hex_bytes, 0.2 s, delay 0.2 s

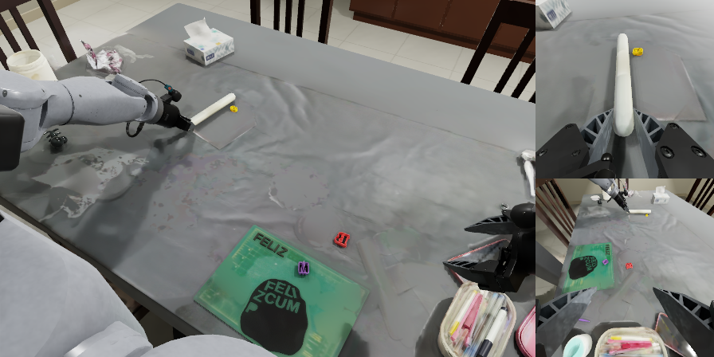R 307 486 279, -52 71 48, 68 0 73, 82. L -240 696 815, 41 75 52, 78 1 -63, 26. Camera 714, 0 76 65, 100 0 0

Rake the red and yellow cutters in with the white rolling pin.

8008008008008008000008008648007827F385EFFF
